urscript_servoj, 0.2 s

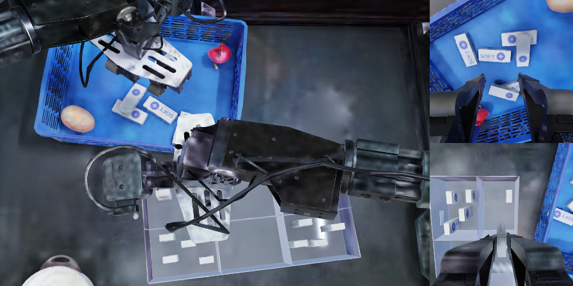R joints -12 18 -7 4 69 -18, 80 6 151, -2 17 -98, 99 11 -1, 8. L joints 35 25 -7 -2 69 -24, 257 77 101, -1 -6 -100, 52 85 -5, 39. Camera 1 0 729, 24 -4 -97, -1 -100 4
servoj([-0.2008, 0.3122, -0.1288, 0.0617, 1.2019, -0.3137]) # right
rq_move(224) # right
servoj([0.6177, 0.4291, -0.1170, -0.0434, 1.2122, -0.4121]) # left
rq_move(97) # left

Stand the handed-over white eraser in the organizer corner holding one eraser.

servoj([-0.1995, 0.3372, -0.0968, 0.0472, 1.1754, -0.3208]) # right
rq_move(255) # right
servoj([0.6200, 0.4600, -0.1117, -0.0309, 1.2101, -0.4137]) # left
rq_move(90) # left
